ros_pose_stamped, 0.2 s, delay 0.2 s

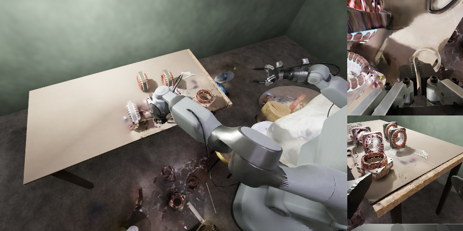R 418 -324 171, 92 27 -28, 28 -96 0, 100. L 749 176 58, 31 -4 -95, -94 12 -31, 3. Camera 431 508 825, 29 -46 -84, -85 -53 0
right_pose: {position: {x: 0.4178, y: -0.3239, z: 0.1713}, orientation: {x: -0.792, y: -0.113, z: -0.594, w: 0.084}}
right_gripper: {position: 0.1004}
left_pose: {position: {x: 0.7492, y: 0.1765, z: 0.0580}, orientation: {x: -0.654, y: 0.741, z: -0.119, w: 0.101}}
left_gripper: {position: 0.0033}

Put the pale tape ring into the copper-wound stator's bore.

left_pose: {position: {x: 0.7102, y: 0.0762, z: 0.0832}, orientation: {x: -0.576, y: 0.802, z: -0.131, w: 0.093}}
left_gripper: {position: 0.0000}
